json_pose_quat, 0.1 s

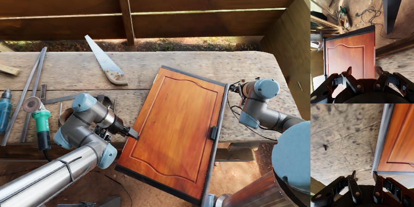R 614 -469 69, 47 -18 -86, 37 93 0, 62. L 367 115 59, -19 -46 -86, 32 80 -50, 88. Camera 178 -1 814, 44 0 -90, -1 -100 0
{"right": {"position": [0.614, -0.469, 0.069], "rotation": [0.258, 0.180, 0.948, -0.048], "gripper": 0.062}, "left": {"position": [0.367, 0.115, 0.059], "rotation": [0.053, -0.182, -0.948, 0.255], "gripper": 0.088}}

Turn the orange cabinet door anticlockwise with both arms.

{"right": {"position": [0.614, -0.469, 0.058], "gripper": 0.022}, "left": {"position": [0.368, 0.116, 0.054], "rotation": [0.052, -0.181, -0.949, 0.255]}}
